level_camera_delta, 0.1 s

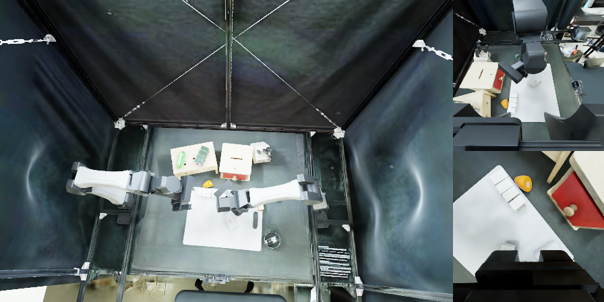R 54 1283 242, -15 96 23, 70 -6 71, 9. L -151 1118 255, 73 68 -6, -9 1 -100, 74. Camera 1353, 0 92 38, 100 0 0

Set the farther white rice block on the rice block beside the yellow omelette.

R490485480496513501543 L500500500
